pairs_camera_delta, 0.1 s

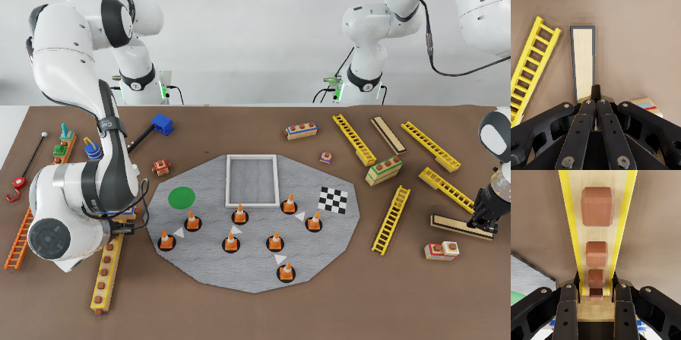R -363 151 951, -5 11 99, -100 0 -5, 32. L 567 142 950, -2 59 81, -27 77 -58, 0. Camera 890, 3 -59 -81

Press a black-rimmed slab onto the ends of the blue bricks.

R: position x=+0 y=+0 z=+0 rotation rx=+0.0 ry=+0.1 rz=+0.0 grip=-4 | L: position x=-1 y=-6 z=+1 rotation rx=+0.4 ry=-0.2 rz=+0.5 grip=-1
